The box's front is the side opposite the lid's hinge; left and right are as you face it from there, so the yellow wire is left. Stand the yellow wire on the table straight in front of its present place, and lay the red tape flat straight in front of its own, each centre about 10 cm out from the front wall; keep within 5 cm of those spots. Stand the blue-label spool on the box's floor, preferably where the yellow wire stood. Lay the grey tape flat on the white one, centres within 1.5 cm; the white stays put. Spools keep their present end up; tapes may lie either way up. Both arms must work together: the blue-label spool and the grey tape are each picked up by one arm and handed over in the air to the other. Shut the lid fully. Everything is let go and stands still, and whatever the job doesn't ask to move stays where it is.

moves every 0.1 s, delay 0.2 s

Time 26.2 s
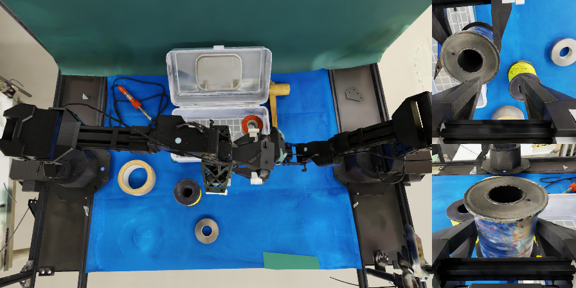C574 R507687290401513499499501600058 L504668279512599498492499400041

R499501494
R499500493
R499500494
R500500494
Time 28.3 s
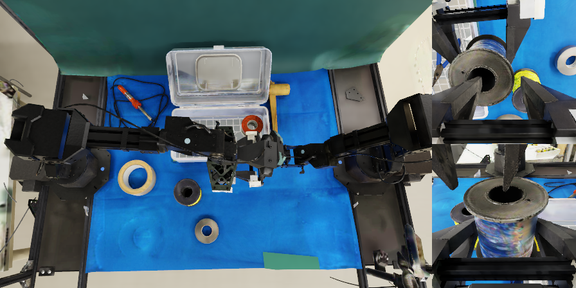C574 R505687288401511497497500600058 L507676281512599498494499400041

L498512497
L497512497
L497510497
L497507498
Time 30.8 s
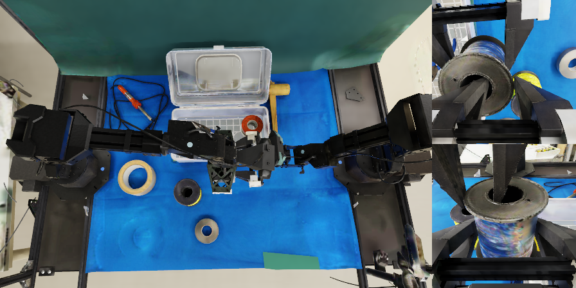C574 R505687288401511497497500600058 L507681281511599498495499400025

R500500500500500500505
L501495500
L501495500
L501495500
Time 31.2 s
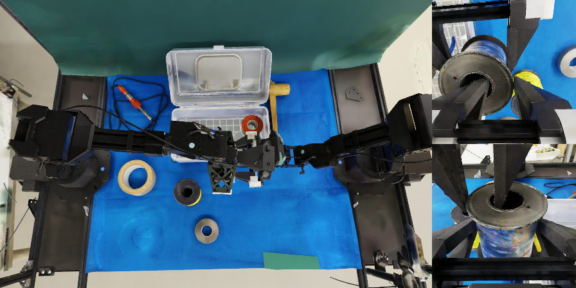C574 R505687288401511497497500600062 L506682281508600498495499400024

L501495501
L501495500
R511501500 L492495500
R521501501 L482495501
R533501502500500498500 L472497508500499499490
R540502503500501497500 L467498514500497500490
R541502509500502490500 L470500524500494500490
R539503515500504483500 L474500533500491500490
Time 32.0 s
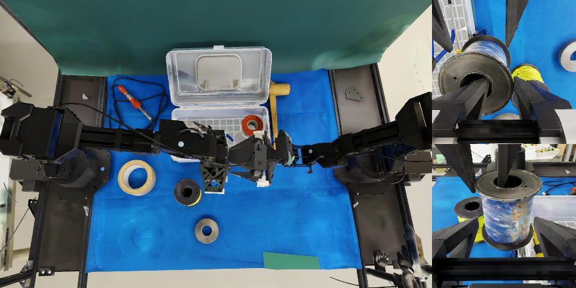C574 R512686288401511497497500600062 L501681281510599498495498400024

R536503521500506478493 L476502538500490501490
R534505523499507476494 L476502538500490501490
R533507523498508476492 L476502536500490501490
R532506522498508476495 L476503535500490501490
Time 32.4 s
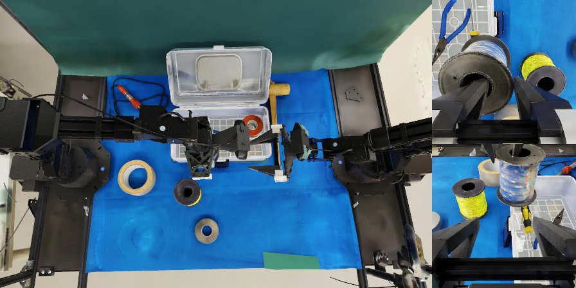C574 R524684292404528500500499600059 L493680291511599499504498400024

R530503522497508476488 L476504535500490501490
R526500521497508479490 L478504532500490501490
R518501515498506485494 L482504523500493501490
R514500513497506487500 L486504517500494501490
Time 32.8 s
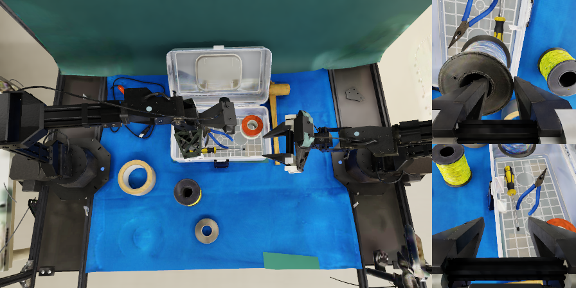C574 R535685299416554508509499600047 L486680302512599500516498401024

R513500512497505487500 L488504514500495501490
R513499513497505488500 L489505513500496502490
R511500513498505490500 L489505513500496502490
R508500510498504492500 L492505509500497502490
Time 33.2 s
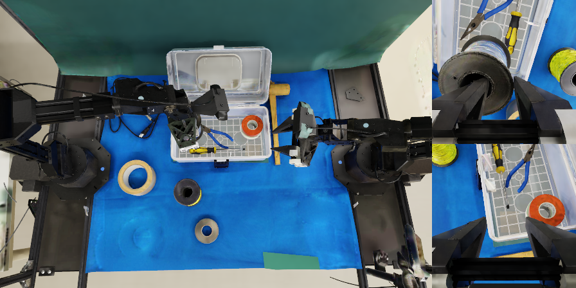C574 R541685303427567511514500599043 L482680308512599501523498403024

R506499508499503493500 L493505505
R506499508498504494500 L495505502
R506500508498503494500 L495505501
R506500508498504494500 L495505501
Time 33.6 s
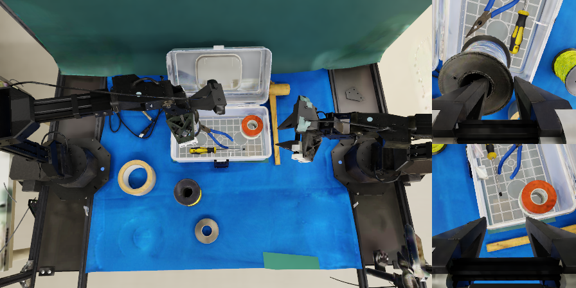C574 R545685305434574512518500598043 L481680310512599501525498403024

R503500507499503495500 L495505502
R500500505500502497500 L496504502
R499501504 L498502502
R499501504 L498501501
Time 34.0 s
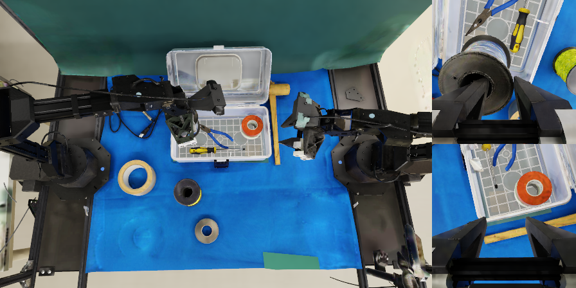C574 R547684307438578513520500598043 L480680310511599501525498403024

R498501503
R498501503
R498501502
R499501502
